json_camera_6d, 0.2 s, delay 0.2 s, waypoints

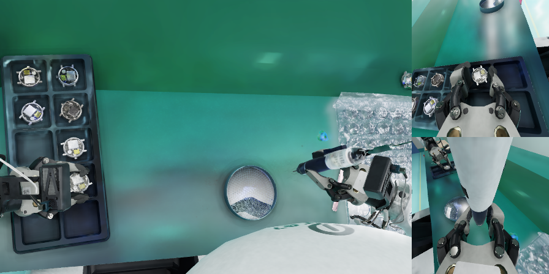R 206 50 873, -91 -42 7, 42 -85 31, 34. L -220 81 797, 72 -7 69, 6 100 4, 36. Camera 865, 30 -19 -94
{"right": {"position": [0.206, 0.050, 0.873], "rotation": [0.070, -0.314, -0.947, 0.418, -0.853, 0.313], "gripper": 0.034}, "left": {"position": [-0.220, 0.081, 0.797], "rotation": [0.690, -0.013, -0.724, 0.060, 0.997, 0.040], "gripper": 0.036}}

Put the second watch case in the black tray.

{"right": {"position": [0.207, 0.051, 0.873], "rotation": [0.073, -0.313, -0.947, 0.417, -0.853, 0.314], "gripper": 0.088}, "left": {"position": [-0.222, 0.080, 0.803], "rotation": [0.689, -0.012, -0.725, 0.060, 0.997, 0.040], "gripper": 0.000}}
